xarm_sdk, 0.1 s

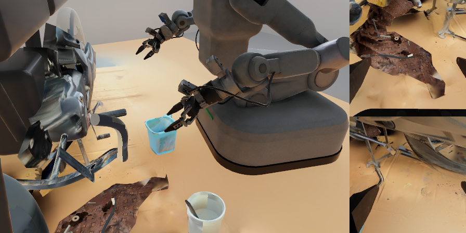R 306 -320 385, 79 25 -56, 30 -95 0, 101. L 296 333 371, 77 -20 -60, -26 -97 -1, 101. Camera 424 1037 800, -19 -85 -49, -98 22 0
right.set_servo_cartesian([306.2, -319.9, 385.2, 179.8, -55.9, 17.6])
right.set_gripper_position(850)
left.set_servo_cartesian([295.5, 333.2, 371.2, -179.1, -53.0, -15.9])
left.set_gripper_position(850)

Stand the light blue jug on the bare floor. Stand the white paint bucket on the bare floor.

right.set_servo_cartesian([303.3, -312.4, 377.4, 180.2, -55.1, 17.2])
left.set_servo_cartesian([290.7, 340.1, 364.6, -179.5, -52.2, -14.7])
left.set_gripper_position(808)
